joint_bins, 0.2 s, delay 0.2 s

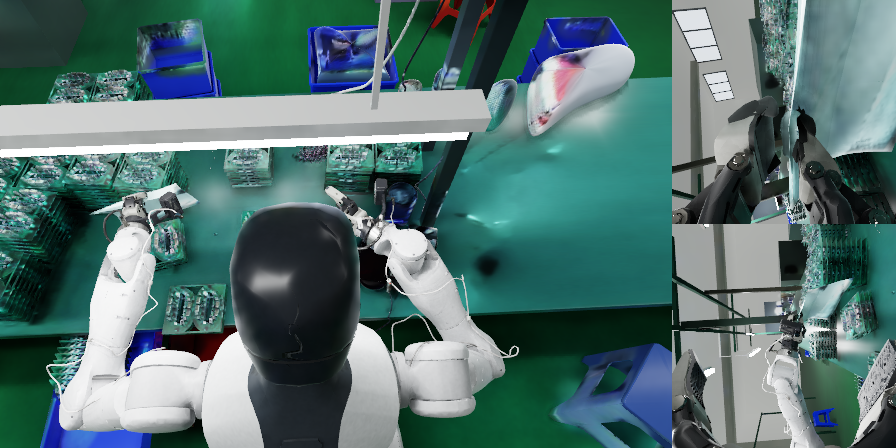R joints -68 -54 74 -129 45 39 8, 447 -61 361, 68 73 -9, -6 -6 -100, 120. L joints 82 -44 -96 -110 121 -32 -30, 541 471 285, 93 23 -30, -28 -8 -96, 7. Camera -111 -48 1216, 50 -3 -87, -5 -100 0

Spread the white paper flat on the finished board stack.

129 131 126 128 130 127 126 255 140 125 130 135 136 145 136 0
